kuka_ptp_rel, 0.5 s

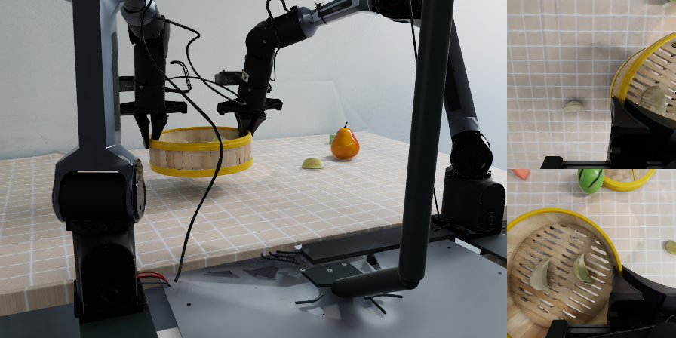R joints 43 111 -88 -19 54 48, 371 -36 113, 40 1 -92, 6 -100 1, 8. L joints -21 98 -75 7 57 -27, 360 176 113, 24 1 -97, 4 -100 0, 8. Camera -547 330 293, 89 -37 -25, -39 -92 0

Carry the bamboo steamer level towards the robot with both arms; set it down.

R: PTP_REL {A1 1.01, A2 1.04, A3 7.16, A4 -3.06, A5 -7.34, A6 5.23}
R: GRIP(0.0)
L: PTP_REL {A1 -1.00, A2 0.98, A3 7.51, A4 1.27, A5 -8.26, A6 -2.57}
L: GRIP(0.0)
